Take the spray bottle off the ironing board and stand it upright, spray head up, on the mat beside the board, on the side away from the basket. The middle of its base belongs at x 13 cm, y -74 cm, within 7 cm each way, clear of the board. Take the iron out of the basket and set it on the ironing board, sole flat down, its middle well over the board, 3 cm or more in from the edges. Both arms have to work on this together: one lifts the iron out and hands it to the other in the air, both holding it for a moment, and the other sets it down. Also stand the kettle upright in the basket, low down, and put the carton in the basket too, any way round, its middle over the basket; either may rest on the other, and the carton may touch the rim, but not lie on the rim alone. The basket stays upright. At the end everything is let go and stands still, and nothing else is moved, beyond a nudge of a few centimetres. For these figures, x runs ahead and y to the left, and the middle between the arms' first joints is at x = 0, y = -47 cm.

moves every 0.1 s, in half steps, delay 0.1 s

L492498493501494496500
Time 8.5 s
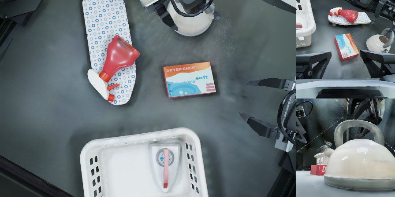C586 R524661307541577451583491555062 L552655262422554532478525406061

L488496487505488491500
R491486511 L474490475509476484500
R483468520 L462482464513464479500
R466448523504504498500 L456480459514460475500
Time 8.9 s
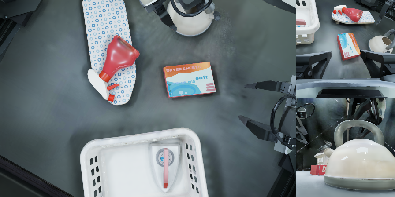C586 R523661308540577451583492555062 L550655259423558527487528405061

R455434524505506497500 L456480459514460475500
R451456505515518498500 L455482458514460475500
R457480489523526499500 L455482458514460475500
R457498473527532500500 L455482458514460478500
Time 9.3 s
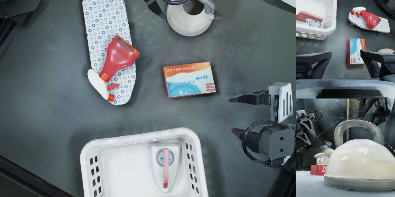C586 R516654312537580454586489550062 L543653252429569514515534407061

R455502458528534501500 L458484457514460478500
R455500455528536498500 L458486460513462476494
R455500458528536498500 L458486460513462476494
R456498459528534498500 L458486457511462478493
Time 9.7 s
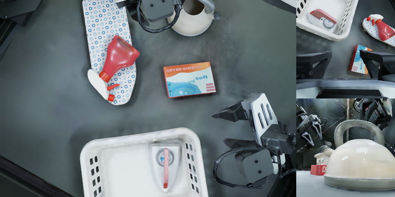C586 R508657306526589462594485530062 L537653245439579503541535416058

R456500459528534498500 L458486457513462479500
R456500459528534498500 L458488457513462479494
R458500460528534498500 L458490457514462478500
R458500460527534500500 L459494459513462476494
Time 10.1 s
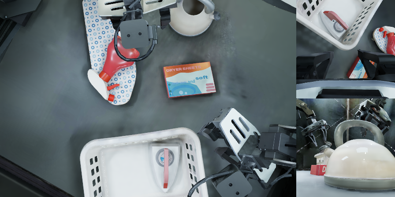C586 R499660301518595474598484508062 L531653238452588496564532430050

R461498460527536500500 L461494460511460478500
R462500459527534500500 L461496460513460479500
R462504459528534498500 L459498459513462479500
R463506457527534500500 L457500455513462479500
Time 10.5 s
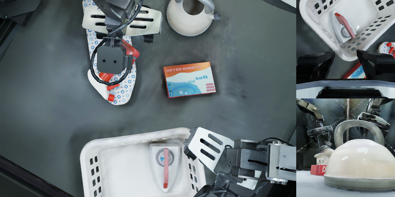C586 R491661295512598488598486485062 L525654232468594493583524449046

R462506456527536500500 L459502456511462478500
R463504457527534500500 L460504457510462479500
R463504460525532498500 L463504460510464482500
R475500468517524499500 L473498471508474488500
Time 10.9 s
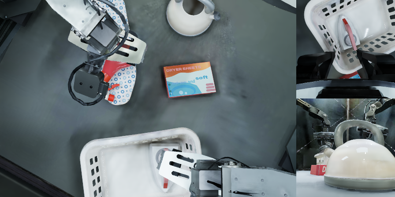C586 R484663290509600502593492464062 L519658226485599494595513471045

R481500473514520499500 L476494476508480491500
R486498477513516498500 L477494477507480492500
R487498475511516499500 L479494479505480494500
R487498475510514498500 L482492479504484495500
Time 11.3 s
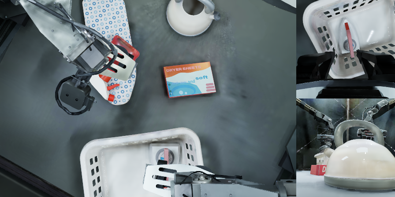C586 R479665286509599511589497454062 L515660222494600496598505484045

R492496479507512498500 L483488483504486495500
R492496479507512498500 L485488481503486497500
R492496479507512498500 L485488481504486498500
R492498479507512498500 L486488482504486498500
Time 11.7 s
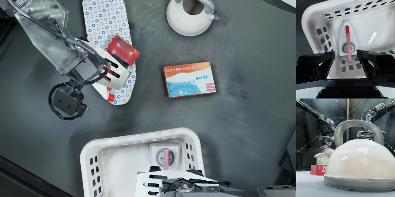C586 R477665285509598516586501449062 L513661220500600498600500491045

R495496482504510498500 L489486485503490500500
R498494485500506497500 L491484489502492501500
R502492489 L492482491
R504492490 L494480492
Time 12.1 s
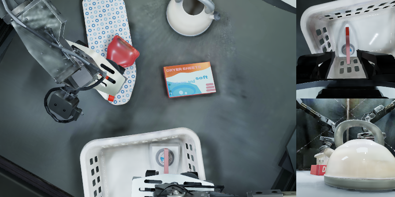C586 R476666283509598518584502446062 L512662219503600499600497495045

R504492490 L494480492500498506500
R504492490 L494480492500498506500
R504494490 L497482495
R502494491 L498486496
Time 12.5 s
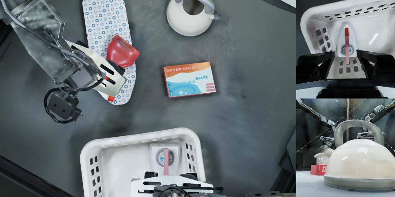C586 R476665283510598518584502445062 L512662219502600500600498496045

R501496496 L498488499
L498492499
L498496499
hold
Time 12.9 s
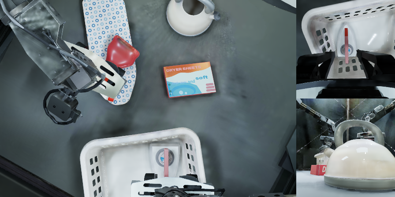C586 R476665282511598518583501445062 L512660218501600500600499497045

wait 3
R503522503 L499514502
R505544510 L499528502
R505556512 L502548501
R501558520 L506560502
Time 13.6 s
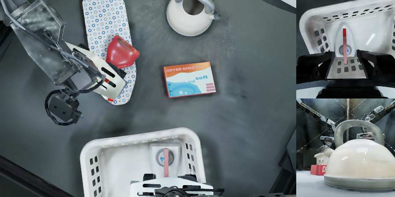C586 R477668281512598516583499444062 L511661218499600500600501497045

R501550520505498504500 L509564502
R501544523505498504500 L509560502
R501536520505496504500 L511552502500500494500
R500530518505498504500 L511546502500500494500
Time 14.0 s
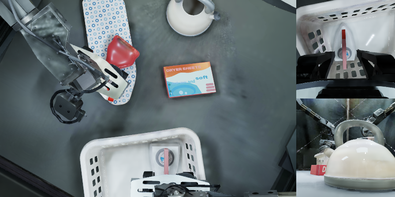C586 R478674282512598516582499443062 L510668218498600500600502497045

R498528517 L509542502500500494500
R498526517 L510540504501500493500
R498524517 L510536504501500493500
R497522519505496504500 L510538504501500493500
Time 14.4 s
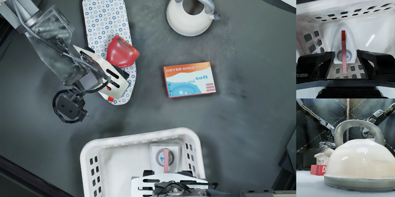C586 R478676282512598516582499443062 L510671218498600499600502497045

R497518519506496502500 L510538504500500494500
R497516519506496502500 L513532503501500493500
R495516517 L511526502500500494500
R494516516 L513522503501500493500
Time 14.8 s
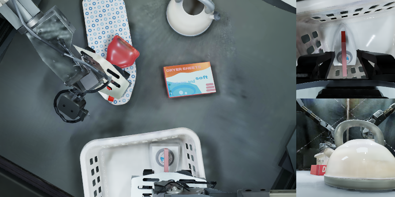C586 R478676282512598516582499443062 L510673218498600499600502497045

R495514514 L510522504500500494500
R497512513 L511522502501500493500
R498506509 L511522502501500493500
R499502504500500500460 L509514502501500496460
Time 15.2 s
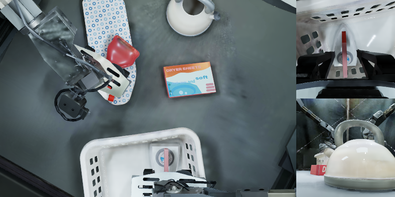C586 R478678284511598518583501444062 L511675218499600499600501497045

R499502502500500500460 L506508502500500497460
R500500500500500500460 L503504503501500498469
R500500500500500500460 L502504501500500500488
R500500500500500500460 L500502500500500500491
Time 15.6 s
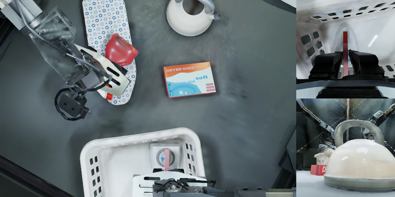C586 R477678284511598518583501444050 L512676218500600500600500497010

L502502501500500500491
L502502501500500500491
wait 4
R500480506 L497484500
R499458510 L493468499
R491436511490502505490 L490448499
R485424508481504510490 L480426498
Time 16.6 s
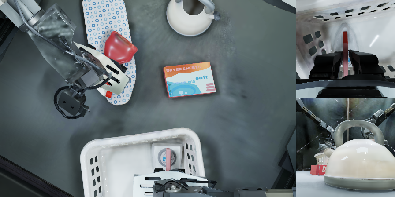C586 R477676286509598519583503445050 L512675218502600500600498497010

R479432503471504517490 L477412499
R476446503466502523490 L479404500499500507491
R472456499465502528490 L483394501499500507491
R469458499465502528490 L487390499499500507491
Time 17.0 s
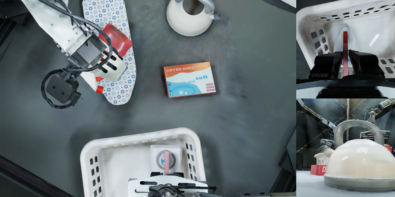C586 R473666287498600503582503443051 L511665218504600500600496497010

R476468497476502519490 L490416502499500507491
R474470496474502517490 L488414508499500510491
R470468495470502522490 L488406514501500508491
R466468497468502525490 L480414541499504507491
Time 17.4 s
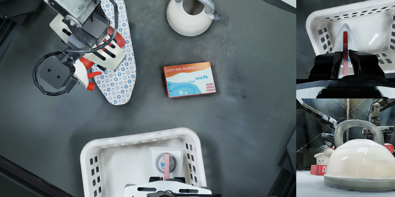C586 R469662287485598487581505441051 L510653218504600500600496497010

R469470499469502523490 L476434567499508507491
R471476496473502519490 L475454577499510507491
R471478496476502516490 L475470580499510507491
R470480495476504516490 L473480580500508506491
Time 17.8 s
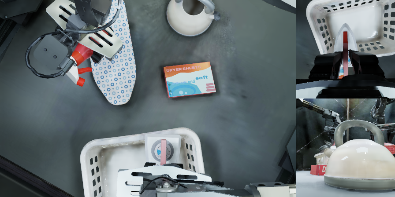C586 R465658288473592472580506440051 L507645227502600500600498494010

R469480496476504519490 L470484586500510506491
R477484496481502513490 L479486564500508503491
R477486496481502513490 L479486564500508503491
R471488496478504516490 L476484570500506503491
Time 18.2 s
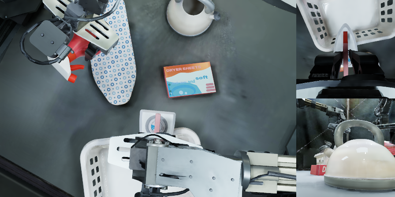C586 R460657288464586463579506439050 L504645240502600499599498490010

R467488498476504519490 L471484581500508506491
R476488497481502513490 L479484567500508506491
R470492498477502517490 L483484559500508506491
R460494497470504522490 L481484555502504504491
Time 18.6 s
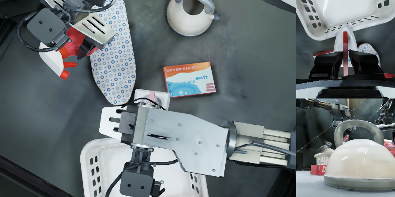C586 R456656289457578454578506437050 L500645251502600499599498486010

R455496500463504527490 L486484541
R453500502462504531490 L493482526
R455506500462502531490 L497482513
R456510499462502531490 L495482506
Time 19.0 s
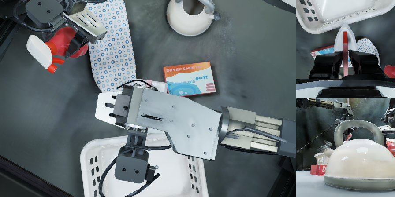C586 R449656289446561442575505434050 L499645256502600499599498485010

R457514500464502532490 L495482506
R457516500463504534490 L495482506
R460518500463502534490 L496488505
R462518501461502532490 L499492504
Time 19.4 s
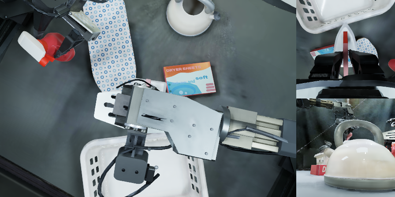C586 R442660290436537433573504432050 L498644256501600499599499485010

R465522501465502531490 L499494504
R469524502472502526490 L500494503
R477518501480500520490 L500496503
R487516499488500511490
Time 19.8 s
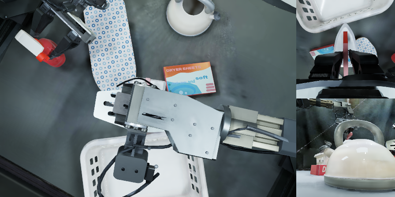C586 R437665290431515429572502430050 L498643256500600500599500485010

R493516499492498506490
R494516498495500503490
R496514499
R496512499
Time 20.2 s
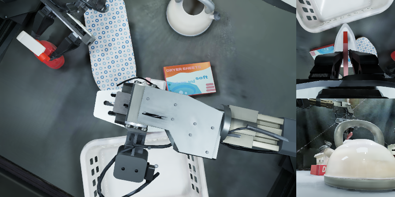C586 R436668290431511429572502430050 L498643256500600500599500485010

R496512499
R496512499
R496510499
R498504499
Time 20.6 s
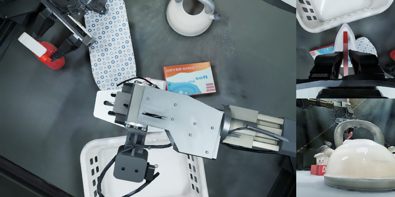C586 R435671291431510429572502431050 L498643256500600500599500485010

hold
hold
hold
hold
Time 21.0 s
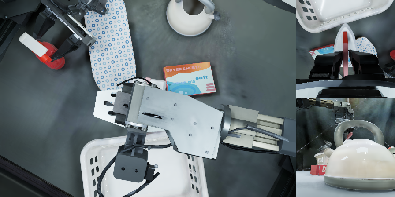C586 R436671291431509428572503431050 L498643256500600500599500485010

hold
hold
hold
hold
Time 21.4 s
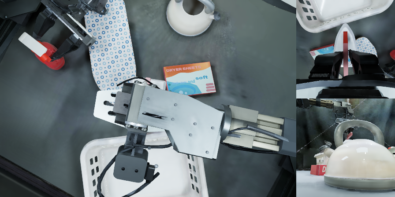C586 R435671291431509428572502431050 L498643256500600500599500485010

R498500499500500500514
R498500499500500500512
R498500499500500500510
hold
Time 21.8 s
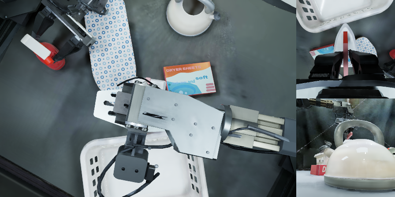C586 R435672290431509428572501431060 L498643256500600500599500485010

hold
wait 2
R514496515
R527496529
R550492543
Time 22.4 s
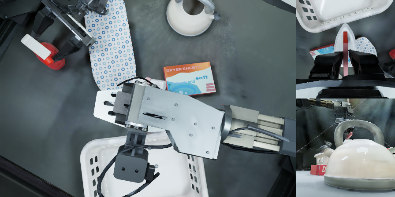C586 R436671291430509429571501430060 L498643256500600500599500485010

R563488553
R564486554
R574472525510490495500
R583458496516482490500
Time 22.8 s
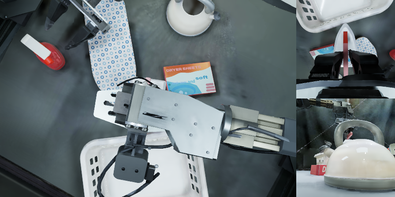C586 R446669299431509428572502431060 L498643256500600500599500485010

R594442471522476484495
R599434459521474482495
R602430454521474482493
R603428449520474480495
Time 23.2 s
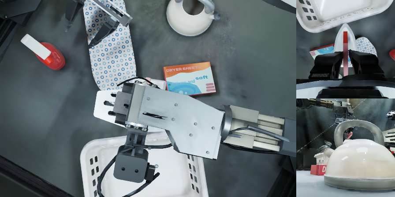C586 R461661295442522422581508442056 L498643256500600500599500485010

R606428449521474479494
R606426449521474479500
R607424450521474479494
R607420450520474477500
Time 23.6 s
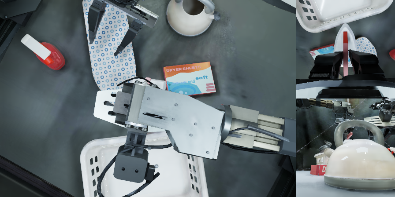C586 R478651287456538419589510456049 L498643256500600500599500485010

R606418449520472477494
R606418449520472477500
R577442445514480481500
R549468444509488484500
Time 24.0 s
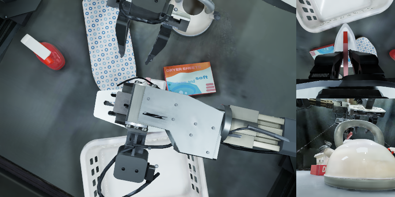C586 R495641279472553420596507471043 L498643256500600500599500485010

R529488448505492488500
R521494460502494491500
R515496471501496493500
R511498475500496494500
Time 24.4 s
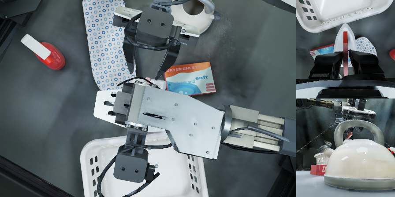C586 R499640271477557421597505475043 L498643256500600500599500485010

R508498478498496496500
R507496480498496496500
R506498481
R505496486
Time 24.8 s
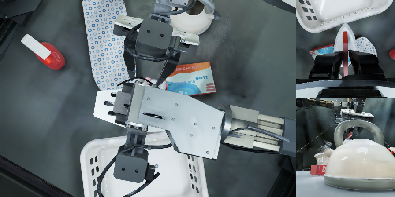C586 R499642268478558422597504475043 L498643256500600500599500485010

R503496484
R503498484
R502498486
R502494491
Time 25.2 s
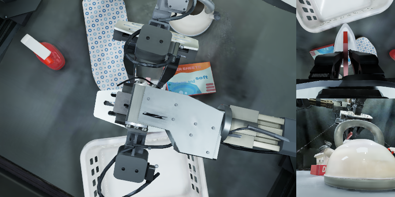C586 R499643266478558422597503475043 L498643256500600500599500485010

R505492494
R504492495
R504492495
R503492497
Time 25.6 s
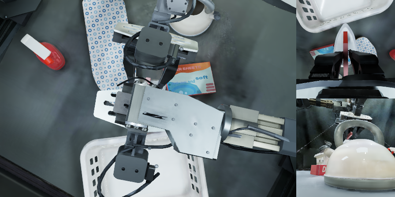C586 R499643266479558421597503476043 L498643256500600500599500485010

R503492497
R501492498498500499460
R501494498498500499460
R500494500498500499472
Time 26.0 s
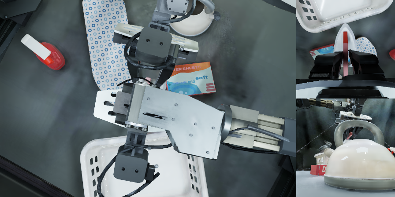C586 R499643265479557421597503477020 L498643256500600500599500485010

R497494500498502499490
R497494500498502499490
R497496500498502499490
R497496500
R497496500
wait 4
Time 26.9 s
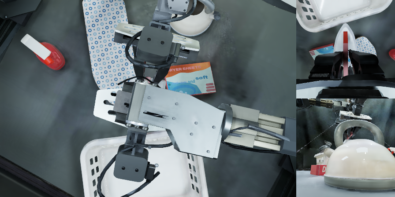C586 R500643266480557420597503477011 L498643257500600500599500485010

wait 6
L500502500498500499531
L501502498498500499531
L498500499500500500524
R507504501 L496502502502500501505
R509506502 L496502502
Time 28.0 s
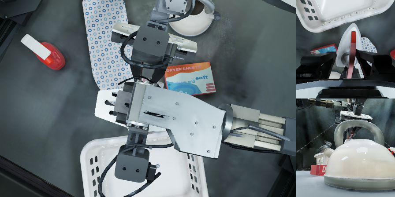C586 R498642265478557421597502475010 L499643256501600499599499485039

R510506504 L496502502
R509506502
R506506502 L497478500
R506504502 L497454500
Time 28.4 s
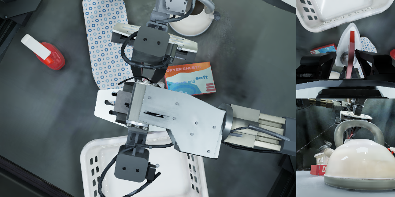C586 R498642265479557420597501475010 L499642257500600500599500485039

R506504502 L527454494498512499500
R504504501 L556470491498522499500
R503504503 L553480491500520500500
R488512511503500500491 L566484489500522500500
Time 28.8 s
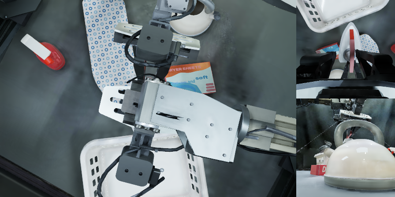C586 R501641266482556419598501479010 L502636257499600500597501476041

R468522515504500501491 L580490482498526499500
R463520518503500500491 L581494480498526499500
R464514532500490497491 L576504489498526499500
R459520549500482497491 L576508495498528499500
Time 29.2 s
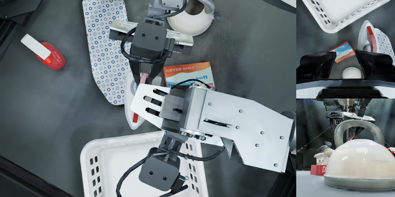C586 R497645268482557420598504480010 L515634254500600500592500461040

R461524559498478496491 L576510498498528499500
R462526562498476496491 L574514512498530499500
R459530562498476499491 L568516522498532499500
R459530559500478500491 L564520527498532499500
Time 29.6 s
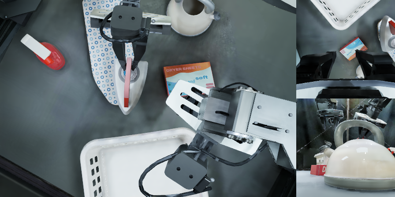C586 R489650278493558419600503493010 L528634254499600500584501446040

R456530560500478500491 L558522534500530497500
R456534562498478499491 L549524538498530496500
R457534561498478499491 L542524543498530496500
R461540556500480500491 L542528555498532499500
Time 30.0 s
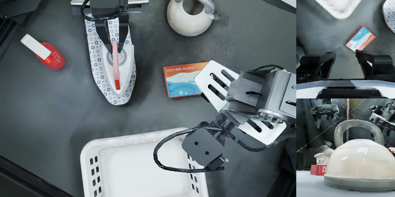C586 R482656288503557418600502506010 L537636259499600500572501431040

R463546548500482500491 L541532565498534499500
R467546540499484502491 L538530563498532499500
R479540524500490503491 L537532564497532497505
R489534509 L538532566497530497505
